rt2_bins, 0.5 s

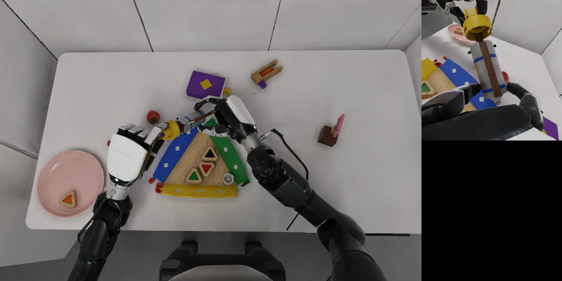R 454 41 126, 0 91 -41, 94 13 30, 40, tips -12 124 171, -10 186 169, -14 119 104, -35 126 109, -55 129 107. L 392 126 191, 73 -45 -52, 40 -33 85, 29, tips 3 124 174, 1 176 171, 10 120 106, 31 124 110, 49 127 105. Camera 150 -7 849, 32 2 -95, -2 -100 -3

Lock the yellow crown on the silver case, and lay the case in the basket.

0 128 128 128 128 128 128 255 128 128 128 128 128 128 128 128 128 128 128 128 128 128 128 128 124 127 128 128 128 255 128 128 128 128 128 128 128 128 128 128 128 128 128 128 128
